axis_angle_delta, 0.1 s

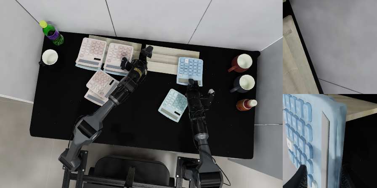R 421 -261 159, 77 4 -63, -63 2 -77, 28. L 542 -39 172, 78 -35 -52, 48 -21 85, 99. Camera 192 -39 1394, 13 1 -99, 7 -100 0

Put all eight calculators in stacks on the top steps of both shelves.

right position: -0.1 0.2 -0.8; rotation: 0.18 0.98 0.12 1.5; gripper: 2.8
left position: -0.2 0.1 -1.4; rotation: 0.47 0.87 0.18 2.2; gripper: 9.9
